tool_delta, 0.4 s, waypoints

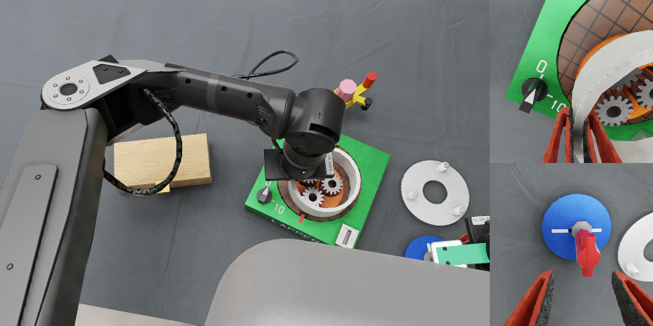R 361 644 52, 1 100 1, -6 -1 100, 45. L 84 664 190, 0 100 -1, 100 0 4, 7. Camera 787, 0 95 32, 100 0 0

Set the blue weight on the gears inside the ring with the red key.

R502500510501500501499 L502499503500500500493
